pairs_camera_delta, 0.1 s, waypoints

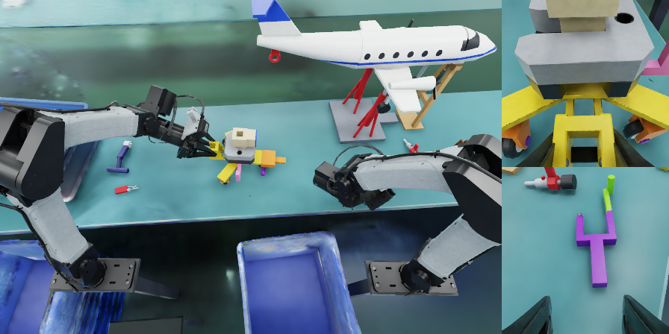R 369 47 733, 74 -11 66, 48 78 -40, 48. L -109 -54 749, 86 31 39, -9 87 -49, 32. Camera 714, -1 -49 -87

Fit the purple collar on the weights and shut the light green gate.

R: position x=+15 y=+12 z=+4 rotation rx=-1.8 ry=+2.2 rz=-1.0 grip=+1 | L: position x=+0 y=+0 z=-1 rotation rx=+0.3 ry=-0.2 rz=-0.6 grip=-11
